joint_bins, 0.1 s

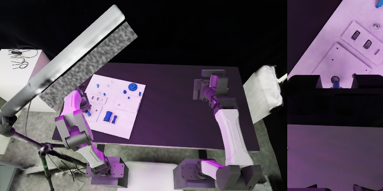R joints 1 73 73 -41 0 0, 343 -243 239, 75 2 -66, 2 -100 0, 73. L joints 24 103 73 -45 0 0, 312 389 63, 24 11 -96, 41 -91 0, 13. Camera -105 27 998, 50 3 -87, 3 -100 -2

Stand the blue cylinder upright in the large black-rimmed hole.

128 128 128 128 128 128 253 128 128 125 131 128 129 0
